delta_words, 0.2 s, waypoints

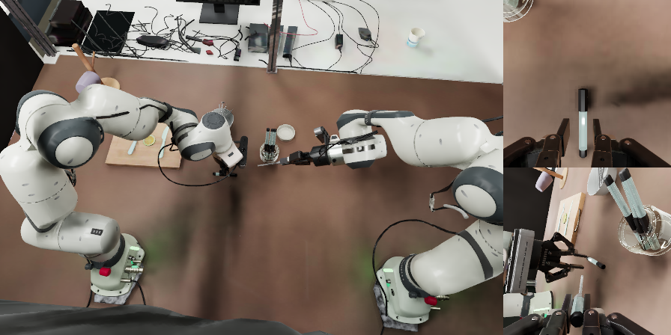R 133 1001 500, -89 45 6, 45 87 20, 15. L -93 1104 514, 7 100 0, -6 0 -100, 29. Camera 1168, 1 90 43, 100 -1 0

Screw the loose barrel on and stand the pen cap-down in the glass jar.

R right 0 close 15 L left 10 down 7 tipleft 2 close 1
